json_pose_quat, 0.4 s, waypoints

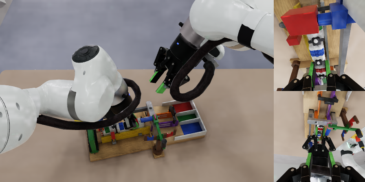R 487 -22 232, -21 51 -84, -93 -38 1, 40. L 454 51 76, 5 -32 -95, 98 19 -1, 26. Camera -13 47 836, 62 -1 -79, -2 -100 0
{"right": {"position": [0.487, -0.022, 0.232], "rotation": [0.158, -0.794, 0.536, 0.239], "gripper": 0.040}, "left": {"position": [0.454, 0.051, 0.076], "rotation": [0.120, 0.628, 0.761, -0.108], "gripper": 0.026}}

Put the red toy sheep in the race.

{"left": {"position": [0.455, 0.051, 0.075], "rotation": [0.120, 0.628, 0.761, -0.109], "gripper": 0.004}}
